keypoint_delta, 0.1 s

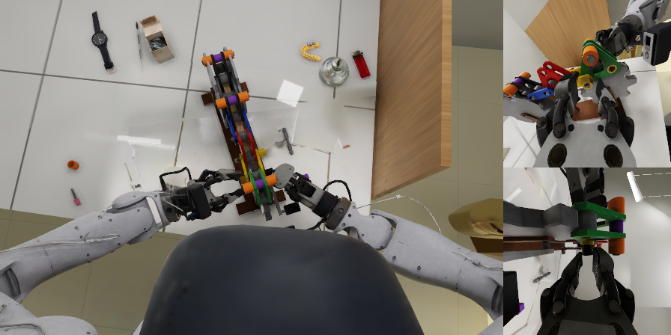R 55 869 173, -84 2 54, -1 -100 2, 18. L -26 870 152, 95 -1 31, 29 40 -87, 30. Camera 1030, 0 98 21, 100 0 0

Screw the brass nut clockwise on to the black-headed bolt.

R500500500500482500500518499 L500501500502482494497516510
